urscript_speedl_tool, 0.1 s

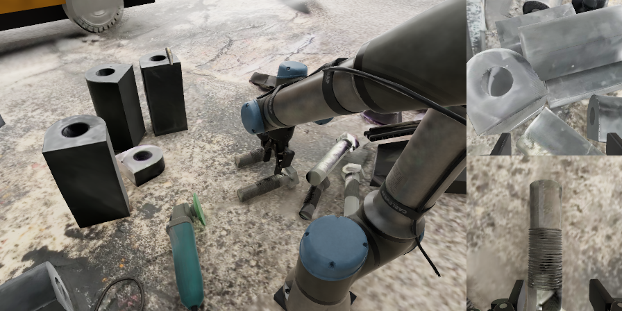R 120 615 711, -12 99 -5, -43 0 90, 63. L -673 298 24, -30 90 32, 71 -1 70, 88. Camera 713, 0 63 78, 100 0 0

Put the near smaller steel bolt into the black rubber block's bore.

speedl(in_tool([-0.003, -0.004, 0.004, 0.03, 0.01, 0.02]), a=5) # right
rq_move(70) # right
speedl(in_tool([0.000, 0.000, 0.000, 0.00, 0.00, 0.00]), a=5) # left
rq_move(0) # left
